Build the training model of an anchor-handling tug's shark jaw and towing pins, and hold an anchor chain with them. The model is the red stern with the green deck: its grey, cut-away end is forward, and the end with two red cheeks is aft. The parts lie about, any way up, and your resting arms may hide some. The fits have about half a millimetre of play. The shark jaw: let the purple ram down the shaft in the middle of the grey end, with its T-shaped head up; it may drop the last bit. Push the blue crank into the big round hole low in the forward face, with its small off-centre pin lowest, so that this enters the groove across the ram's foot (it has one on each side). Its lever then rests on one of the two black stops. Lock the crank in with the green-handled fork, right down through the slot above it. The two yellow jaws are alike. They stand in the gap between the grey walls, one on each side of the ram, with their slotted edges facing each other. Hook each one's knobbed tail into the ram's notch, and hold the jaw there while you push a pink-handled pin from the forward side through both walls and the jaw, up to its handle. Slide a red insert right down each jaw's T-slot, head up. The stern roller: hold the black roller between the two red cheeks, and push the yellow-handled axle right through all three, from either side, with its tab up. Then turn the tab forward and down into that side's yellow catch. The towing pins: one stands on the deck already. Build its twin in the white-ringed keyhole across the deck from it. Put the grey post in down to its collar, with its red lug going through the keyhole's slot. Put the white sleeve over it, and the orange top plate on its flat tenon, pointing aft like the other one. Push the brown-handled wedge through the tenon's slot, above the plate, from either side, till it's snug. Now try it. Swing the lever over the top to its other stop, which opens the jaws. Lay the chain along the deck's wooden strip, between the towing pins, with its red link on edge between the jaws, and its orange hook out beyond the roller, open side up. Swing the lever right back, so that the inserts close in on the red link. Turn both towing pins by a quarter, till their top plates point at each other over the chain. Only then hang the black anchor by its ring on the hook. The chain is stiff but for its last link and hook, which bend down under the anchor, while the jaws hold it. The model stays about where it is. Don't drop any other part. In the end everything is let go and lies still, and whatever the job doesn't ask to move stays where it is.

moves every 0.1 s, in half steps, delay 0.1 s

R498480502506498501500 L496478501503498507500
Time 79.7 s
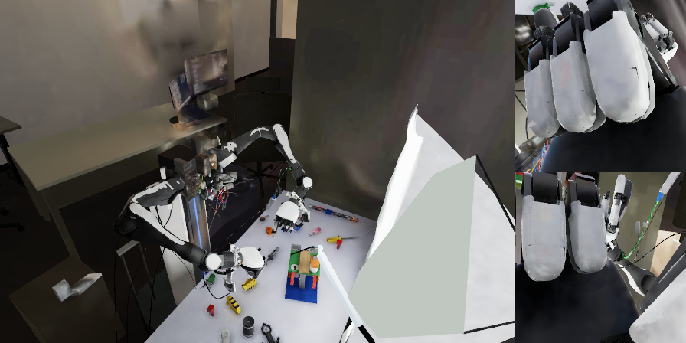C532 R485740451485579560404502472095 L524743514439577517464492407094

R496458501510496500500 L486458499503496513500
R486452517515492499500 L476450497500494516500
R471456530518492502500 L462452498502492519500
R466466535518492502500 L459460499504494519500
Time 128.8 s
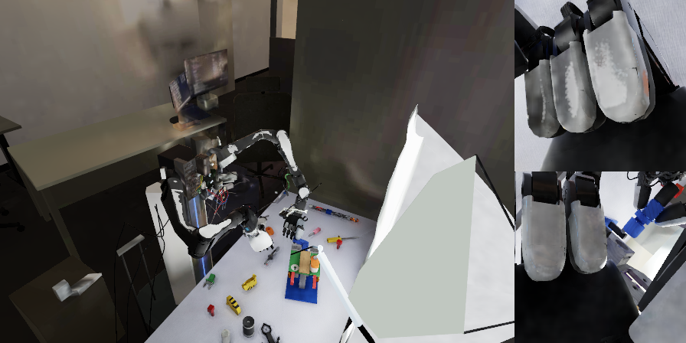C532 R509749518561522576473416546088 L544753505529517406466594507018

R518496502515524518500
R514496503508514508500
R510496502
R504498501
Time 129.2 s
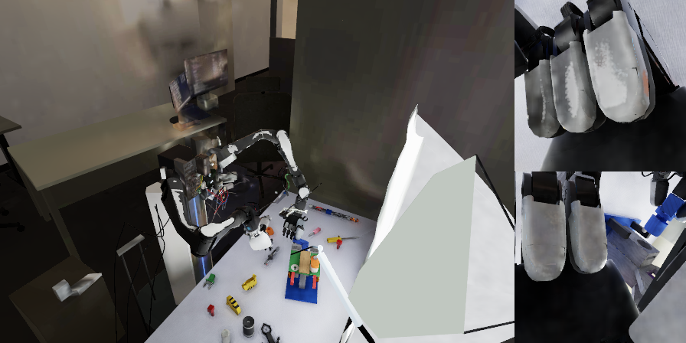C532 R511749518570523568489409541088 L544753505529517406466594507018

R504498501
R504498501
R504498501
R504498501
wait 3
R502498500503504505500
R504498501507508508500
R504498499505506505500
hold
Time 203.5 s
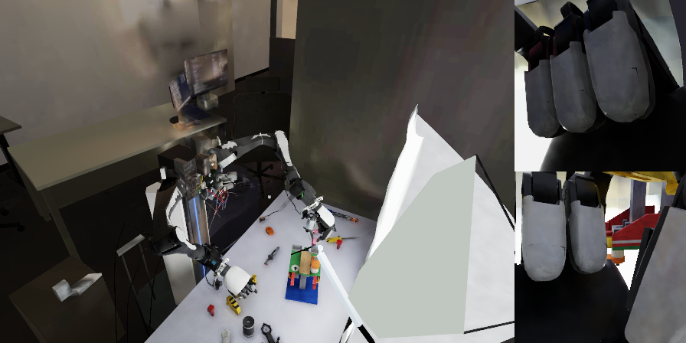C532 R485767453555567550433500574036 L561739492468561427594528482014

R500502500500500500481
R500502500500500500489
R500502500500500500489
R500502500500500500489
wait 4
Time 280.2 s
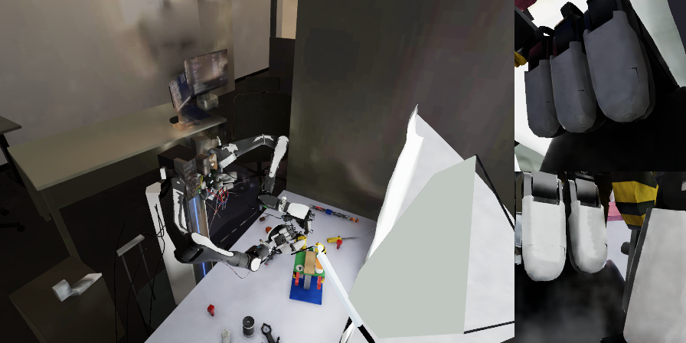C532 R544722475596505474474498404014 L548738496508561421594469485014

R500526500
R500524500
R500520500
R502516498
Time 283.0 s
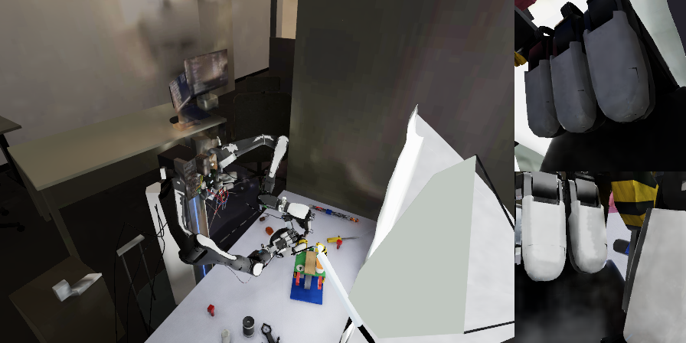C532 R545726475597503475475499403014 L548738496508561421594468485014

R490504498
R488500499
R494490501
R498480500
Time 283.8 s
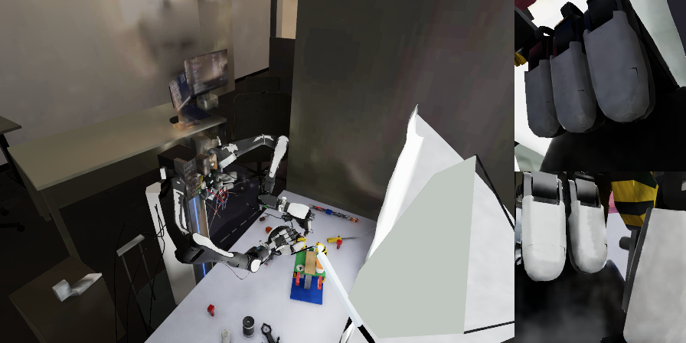C532 R544723475596506474474498404014 L548738496508561421594469485014

R498474500
R498472498
R498472498
R500472498
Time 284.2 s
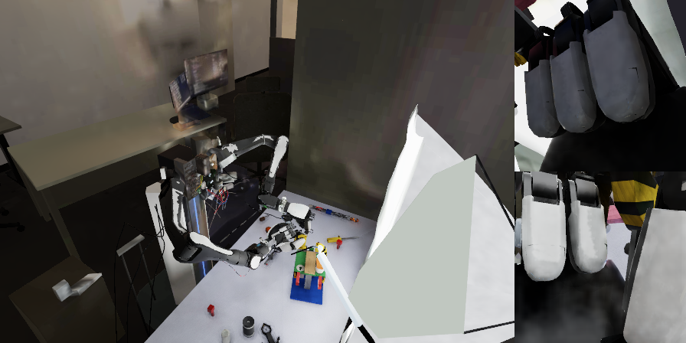C532 R544719475596506473473498404014 L548738496508561421594469485014

R500472500
R500472500
R498482500
R498490500
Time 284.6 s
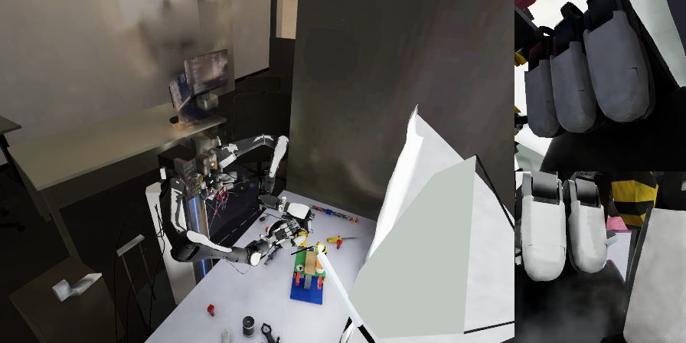C532 R544715474596506473473498404014 L548738496508561421594469485014

hold
hold
hold
hold
hold
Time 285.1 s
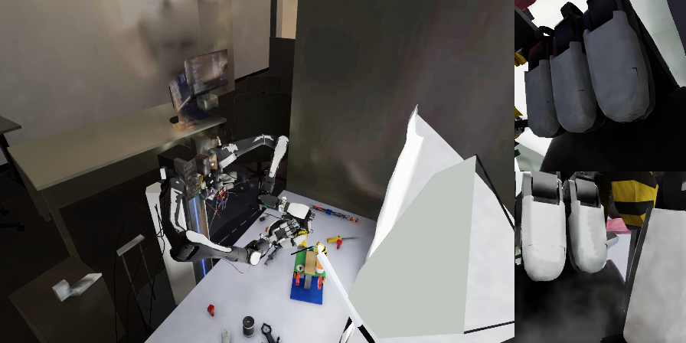C532 R544714474596506473473498404014 L548738496508561421594469485014

hold
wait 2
L506500501498500498490
L512498503
L516498501
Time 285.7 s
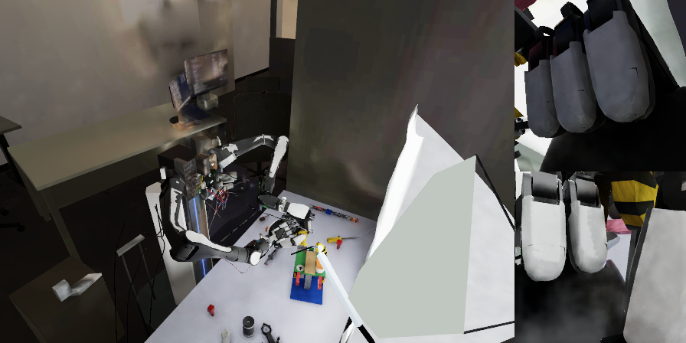C532 R544714474596506473473498404014 L548738496508561421594468485014

L520498502
L522498503
L524498501
L524498501
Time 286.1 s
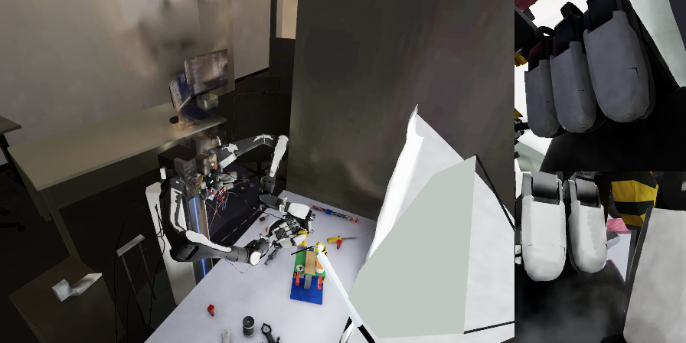C532 R544714474596506473473498404014 L548738496506560421594469484014

L526496504
L528494502
L532492505499498496490
L530490504
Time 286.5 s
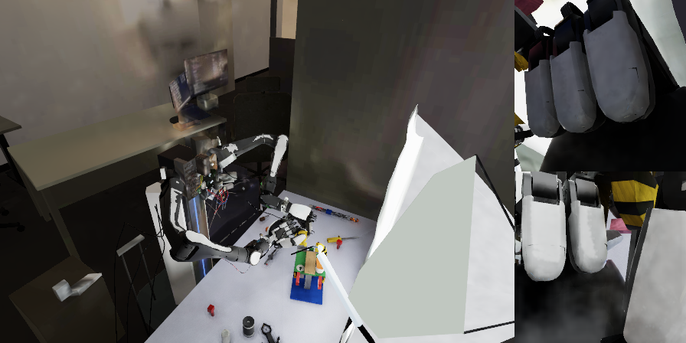C532 R544714474596506473473498404014 L549739496505561421594470482014

L528490504497496493490
L525488506497494493490
L525488506497494493490
L523488505497494493490
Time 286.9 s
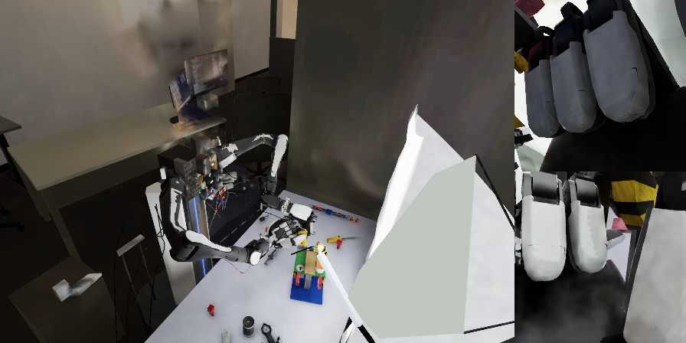C532 R544714474596506473473498404014 L550740495503561421594471481014

L523488505499494494490
L523488505499494494490
L521488505499494496490
L517490506497496495490
L513492505
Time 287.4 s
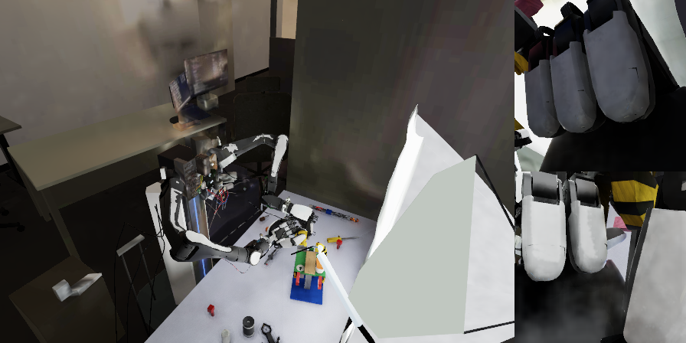C532 R544714474596506473473498404014 L550740495503561421594471481014

L509492504
L507494504
L507496504
L505496503
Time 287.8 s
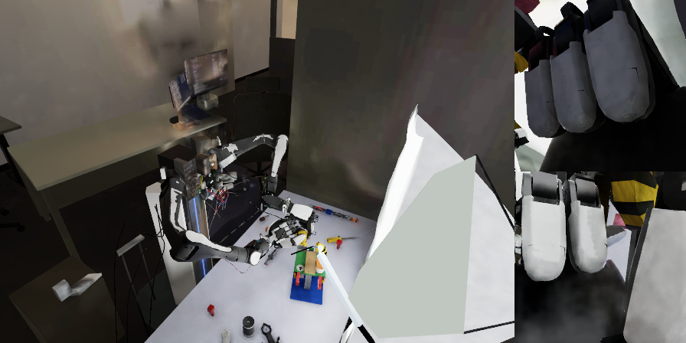C532 R544714474596506473473498404014 L551739495504561421594470482014

L505498505
L503498505
L503500503
L502502502
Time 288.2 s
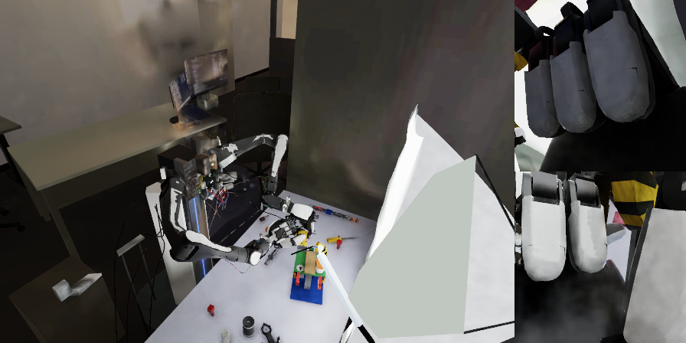C532 R544714474596506473473498404014 L551739495505560420593469482014

L501500504
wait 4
R493508496505502507490
R483514494507502514490
R467502491509504523490
R456488484510508529490
R443470481510508531490
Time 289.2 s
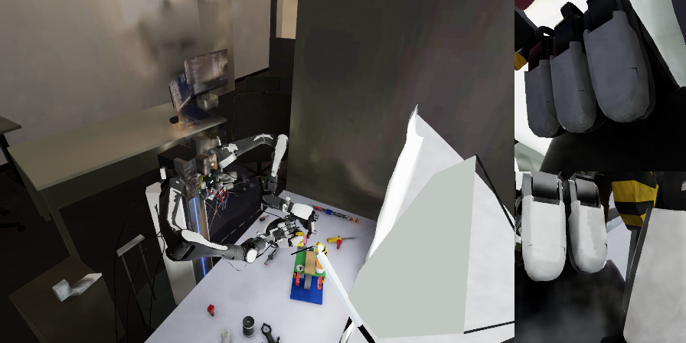C532 R540716474594519472472500404014 L551739495505560420593469482014

R437454480509508533490
R434454475509510533490
R432460473508510530490
R433478471508510530490
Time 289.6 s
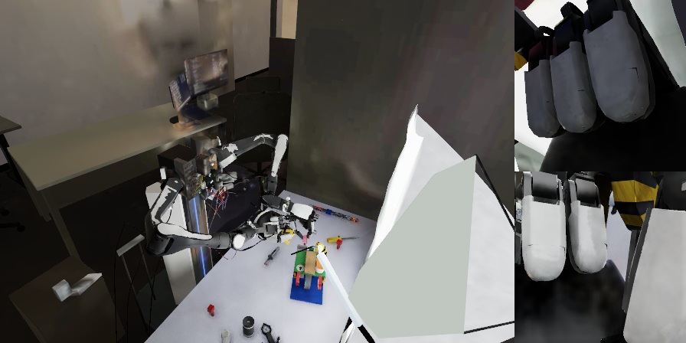C532 R530711472586542472468502405014 L551739495505560420593469482014

R435492467508512528490
R439512468508512528490
R441526471510510531490
R446540474512508531490
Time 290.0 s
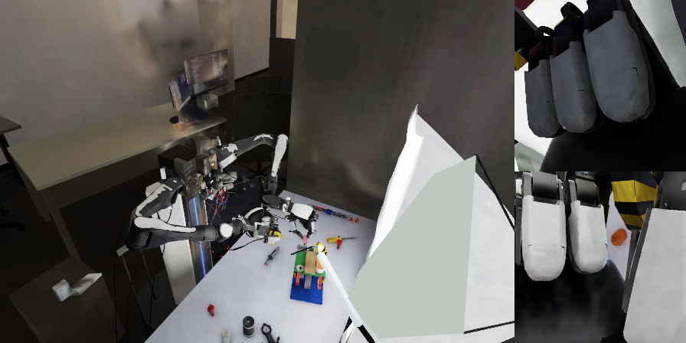C532 R517711469571564472462502408014 L551739495505560420593469482014

R453544473510508527490
R469534481506504518490
R471542481506504520490
R469556481511506525490
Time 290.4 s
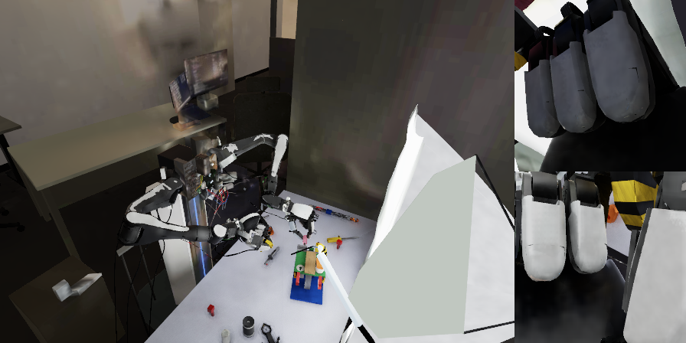C532 R508719465555580476457502410014 L552739495505560420593469482014

R474552480509508523490
R474556478509508523490
R473564484511506525490
R474562488509504524490
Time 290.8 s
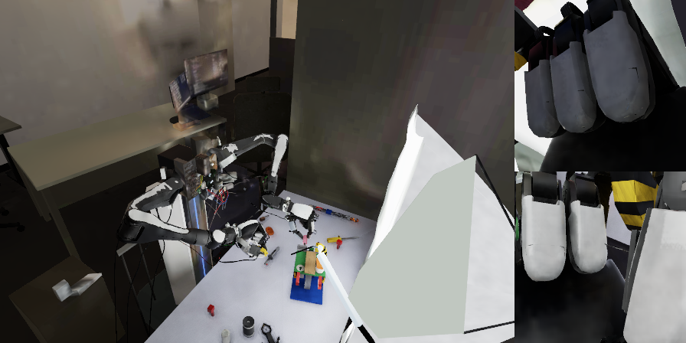C532 R502729462541589480453502412014 L552739495505560420593469482014

R478564489509504524490
R477570491513504525490
R482564490511504523490
R482566490511504525490
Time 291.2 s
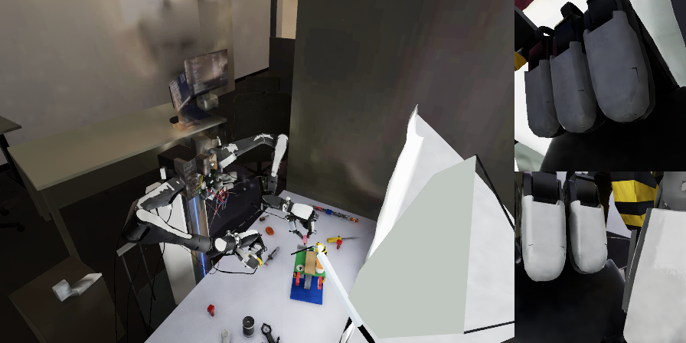C532 R497741460525596486450500413014 L552738495505560420593469482014

R483570492511504525490
R487562493507502522490
R491556494507502522490
R495548497508502520490
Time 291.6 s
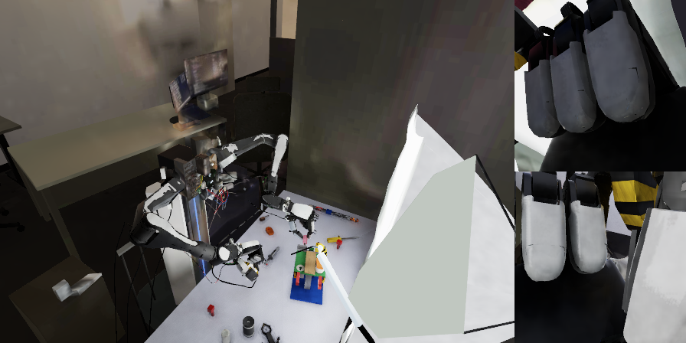C532 R494753459508599493447498415014 L552738495505560420593469482014

R497542497507502516490
R497534497505502513490
R498528498507502514490
R502524498505502513490
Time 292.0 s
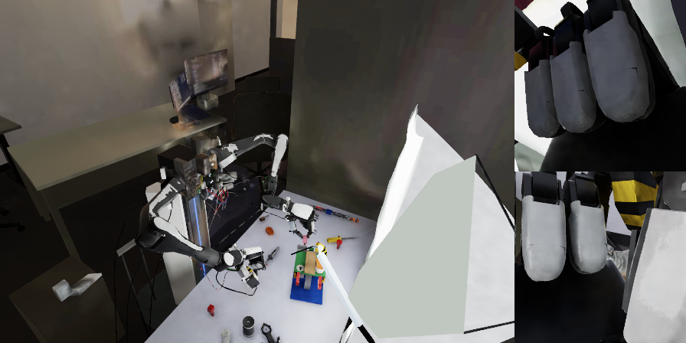C532 R493760458497600498446496416014 L552738495505560420593469482014

R504520499504502511490
R504512499
R504510501503500503490
R500514500
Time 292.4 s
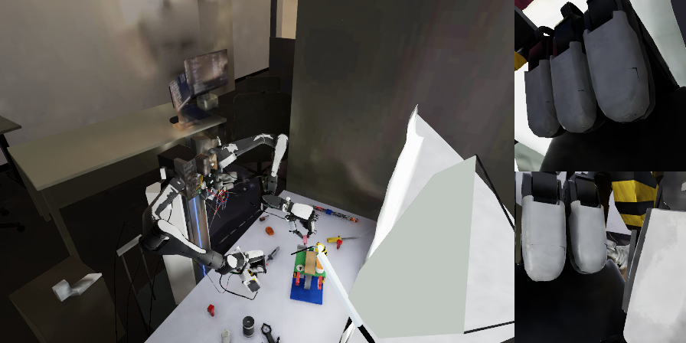C532 R493763458490600500445495417014 L552738495505560420593469483014

R498516500
R498518502
R498512502
R498506500
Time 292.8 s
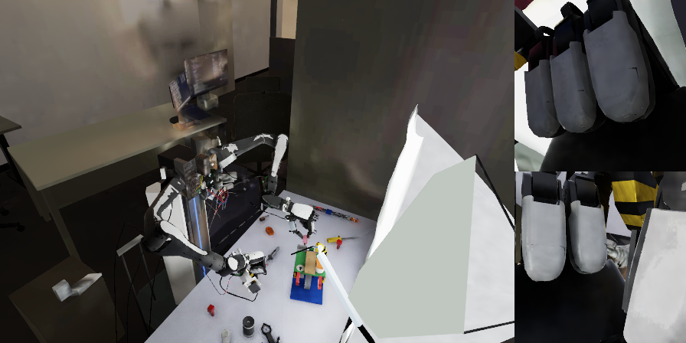C532 R493765458490599501445496416014 L552738495505560420593469483014

hold
hold
hold
hold
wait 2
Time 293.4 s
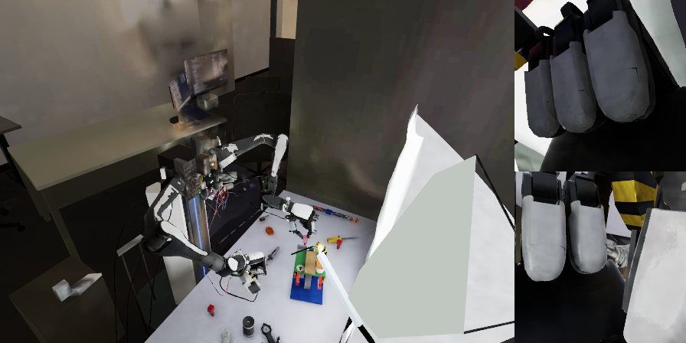C532 R493765458489599501445495417014 L552738495505560420593469483014

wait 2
R502508502500498502490
R502514502
R502512502
R499512504
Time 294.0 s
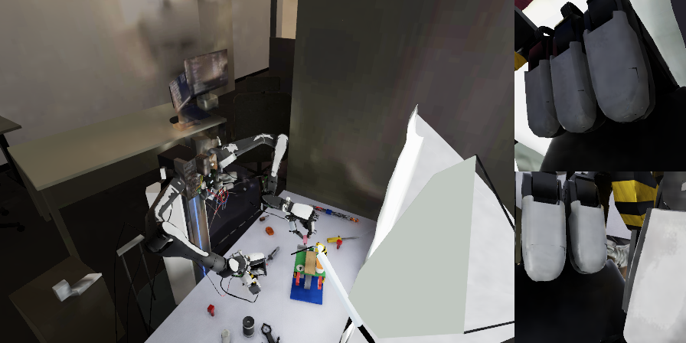C532 R493767458489599501445495416014 L552738495505560420593469483014

R500512502502500500490
R500512502
R500512500
R500506502
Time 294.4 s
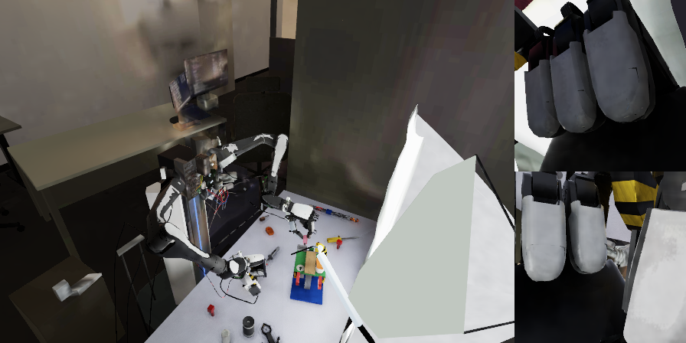C532 R493769458488599502446495416014 L552738495505560420593469483014

hold
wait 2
R500502500500500500522
R500500500500500502522
R500500502500498502516
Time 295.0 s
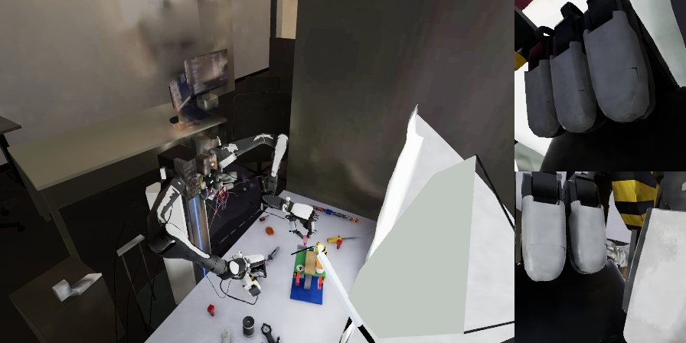C532 R493769458488599502445495416017 L552738495505560420593469483014

R502500498498498500511
R502500498500500498508
R500500498500500500506
R498500498500500502505
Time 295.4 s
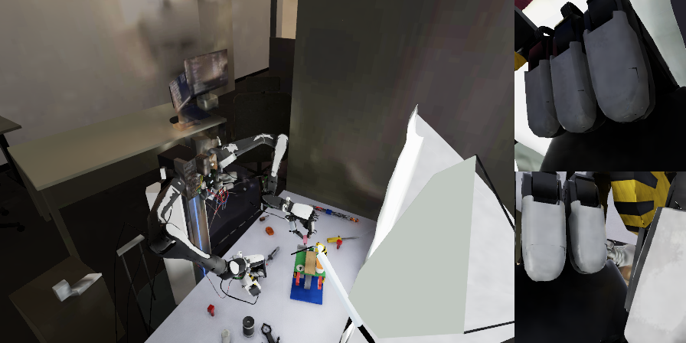C532 R493770459488599502446495416026 L552738495505560420593469483014

R500500500500500500505
R502500500500500498505
R506494493
R509490488
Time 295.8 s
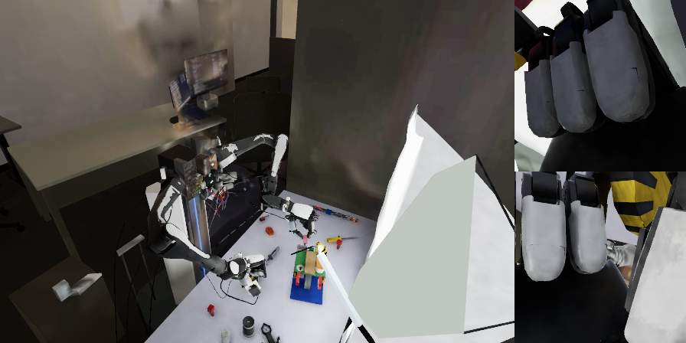C532 R493770458488599502446495416027 L552738495505560420593469483014

R516486485
R518484483498502500500
R521480480
R523478478
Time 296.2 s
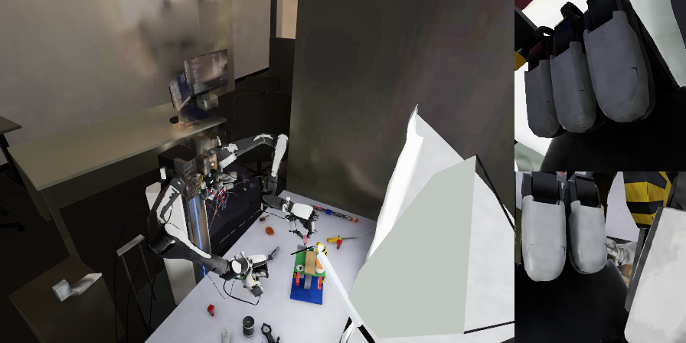C532 R495768457487599503446495416027 L552738495505560420593469483014

R518484485
R508492492
hold
hold
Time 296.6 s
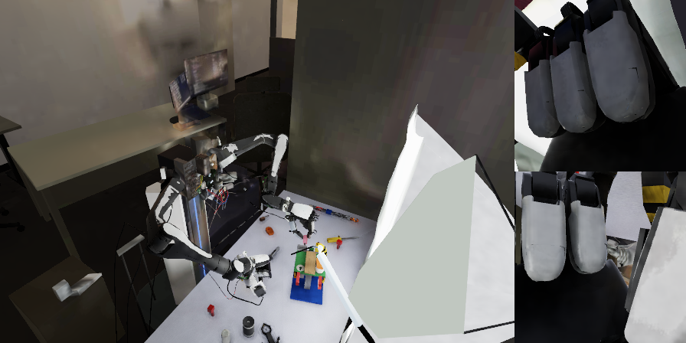C532 R498765455488599502445495416027 L552738495505560420593469483014

hold
R502500500505498505500
R503500503510498510500
R509496498515500516500
R511494498518502520500
R513494495520502523500
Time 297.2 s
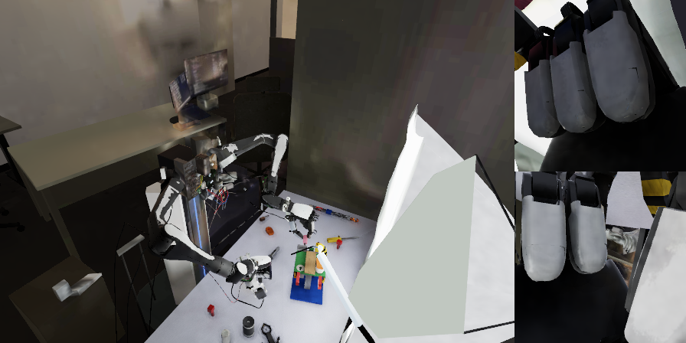C532 R497765454477597510445496416027 L552738495505560420593469483014

R515496495521502525500
R515498497523500524500
R514498501522500523500
R510500502518502518500
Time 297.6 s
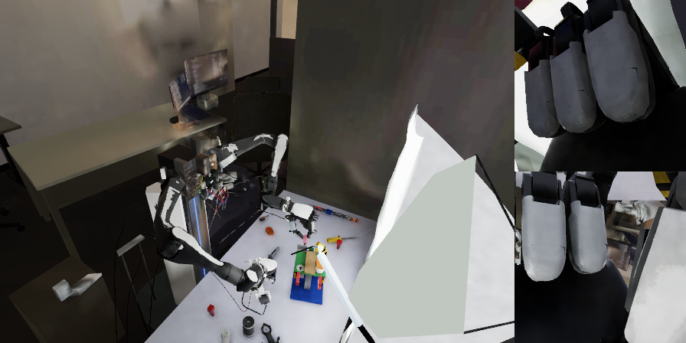C532 R498763453460588525444498417027 L552738495505560420593469483014

R509502506513500513500
R505504505507500508500
R503504505
R501500504
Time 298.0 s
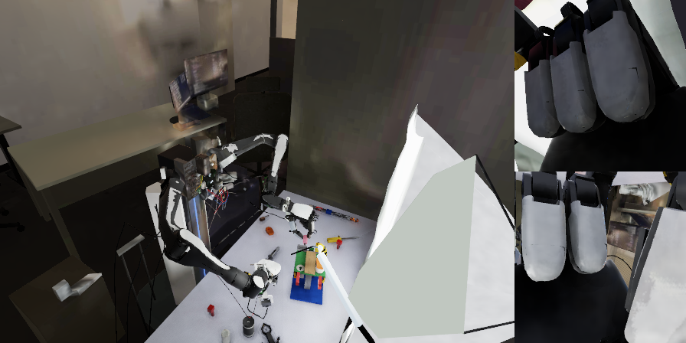C532 R499764453454583532443500418027 L552738495505560420593469483014

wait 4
R488510510
R480518516
R473522519
R479514512
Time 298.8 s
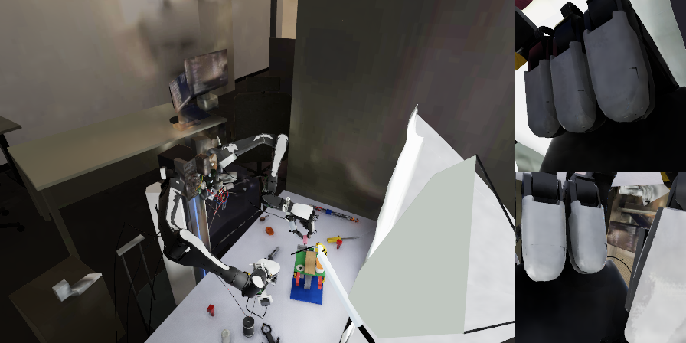C532 R498765455454583532443500418027 L552738495505560420593469483014

R484510507
R487510505
R486512507
R486510507
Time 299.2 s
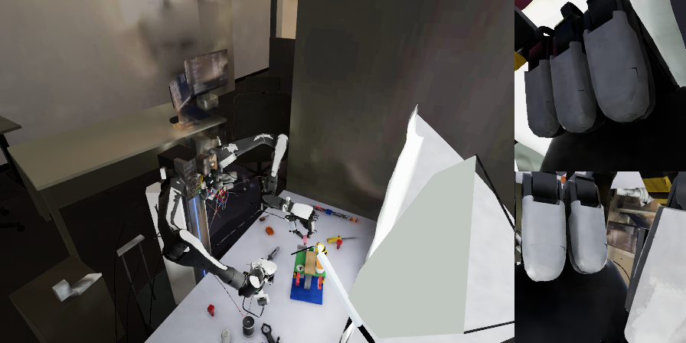C532 R495768457454583532443500418027 L552738495505560420593469483014

R491506504
R489506504
R489508506
R489508506
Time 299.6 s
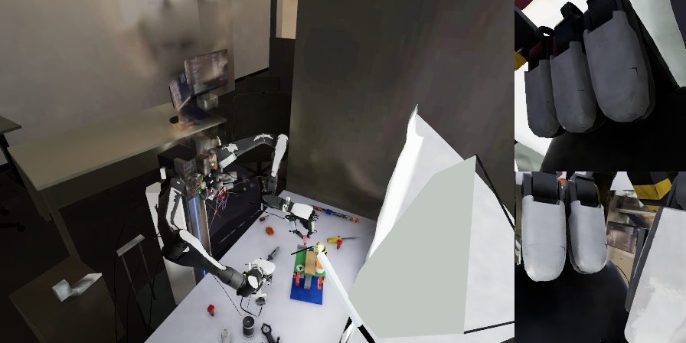C532 R494769458454583532443500418027 L552738495505560420593469483014

R493504503500500500471
R498502500500500500471
R498500498500500502484
R498500498500502502489
